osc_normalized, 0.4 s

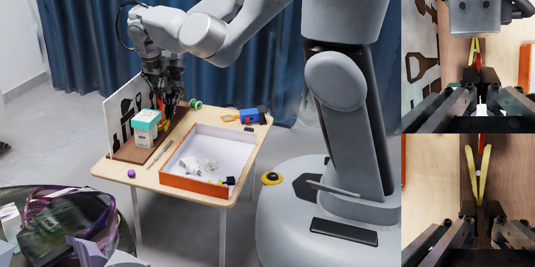R 535 -81 24, -4 44 -90, 100 0 -4, 10. L 536 -27 136, 1 -27 -96, -100 -2 0, 4. Camera -54 1102 756, 32 -80 -51, -93 -36 -1

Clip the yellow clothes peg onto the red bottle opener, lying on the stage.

[-0.002, 0.000, -0.001, 0.000, 0.000, 0.000, 1.00, 0.000, -0.001, -0.068, 0.000, -0.001, -0.001, 1.00]
